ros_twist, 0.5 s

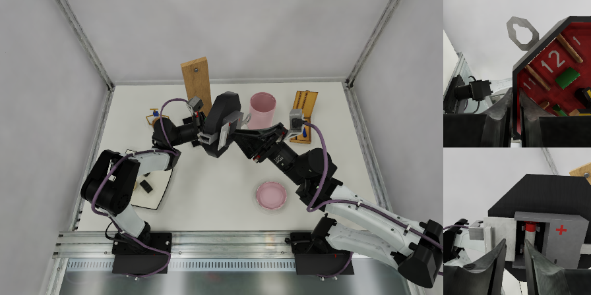R 202 -25 403, 59 72 36, 76 -36 -54, 19. L 276 10 283, 16 -97 17, -12 15 98, 5. Camera -160 2 970, 49 3 -87, 0 -100 -3

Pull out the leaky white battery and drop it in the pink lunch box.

right_twist: {linear: {x: -0.001, y: 0.000, z: -0.001}, angular: {x: -0.01, y: 0.00, z: 0.02}}
right_gripper: {position: 0.019}
left_twist: {linear: {x: 0.000, y: 0.000, z: 0.000}, angular: {x: 0.00, y: 0.00, z: 0.00}}
left_gripper: {position: 0.000}
